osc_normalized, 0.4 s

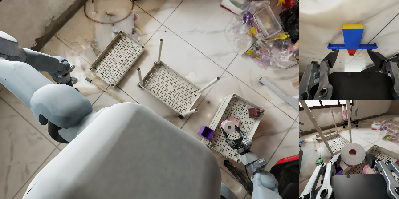R 321 -348 226, 55 75 -38, 79 -61 -4, 68. L -14 542 87, -43 -12 -89, 26 -97 0, 86. Camera 91 18 1181, 14 8 -99, 52 -85 0

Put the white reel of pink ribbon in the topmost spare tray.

[-0.054, -0.280, -0.218, -0.143, 0.126, -0.400, 0.41, 0.000, 0.000, 0.000, 0.000, 0.000, 0.000, -0.70]
